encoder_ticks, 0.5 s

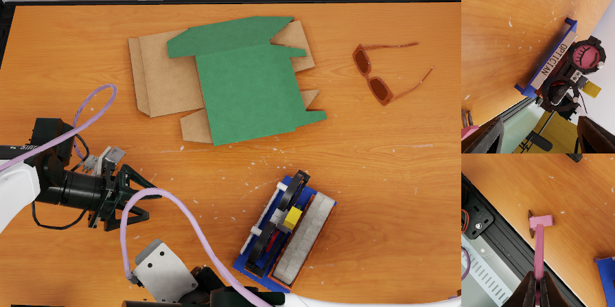R joints 88 96 88 -60 17 41, 57 81 186, 30 35 -88, 70 -71 -4, 6. L joints -2 85 46 -52 61 -24, 217 149 110, -4 -87 -50, 42 -47 78, 57. Camera -7 -6 850, 40 2 -92, 0 -100 -2
3055,3139,3044,1369,2242,2519,6,2027,3017,2571,1456,2737,1772,57

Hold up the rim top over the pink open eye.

3075,3147,3142,1167,2147,2856,0,1936,3059,2537,1629,2884,1965,48
